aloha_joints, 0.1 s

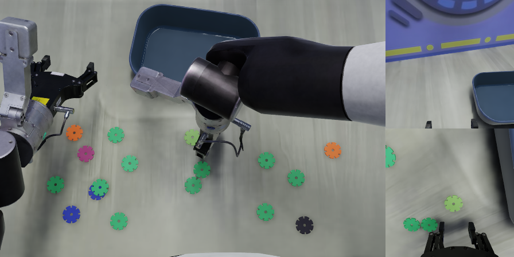R joints 100 11 -128 -89 121 53 -16, 367 -28 33, 0 0 -100, 87 -50 0, 42. L joints 3 25 5 -126 -39 60 18, 462 216 156, 81 -14 -57, -17 -98 -1, 69. Camera 149 2 858, 28 0 -96, -1 -100 -1
[0.059, 0.440, 0.081, -2.196, -0.688, 1.054, 0.316, 1.00, 1.746, 0.195, -2.238, -1.547, 2.114, 0.918, -0.271, 0.61]

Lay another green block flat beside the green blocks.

[0.059, 0.440, 0.081, -2.196, -0.688, 1.054, 0.316, 1.00, 1.784, 0.290, -2.262, -1.651, 2.086, 0.899, -0.277, 0.62]
